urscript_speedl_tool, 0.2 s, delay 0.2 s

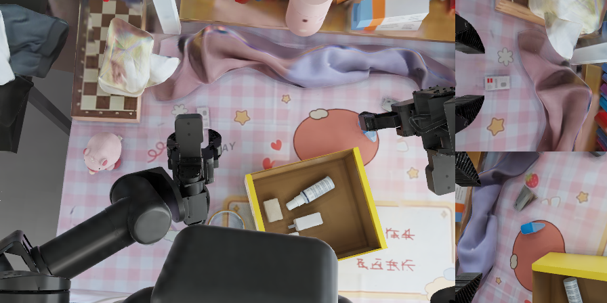R 315 1062 253, -8 95 30, -96 1 -26, 105. L -69 1183 223, -2 80 60, 100 0 4, 56. Camera 1263, 0 99 16, 100 0 0

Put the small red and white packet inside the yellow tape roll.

speedl(in_tool([0.000, 0.000, 0.000, 0.00, 0.00, 0.00]), a=5) # right
rq_move(0) # right
speedl(in_tool([-0.007, 0.023, 0.015, 0.07, 0.08, -0.03]), a=5) # left
rq_move(122) # left
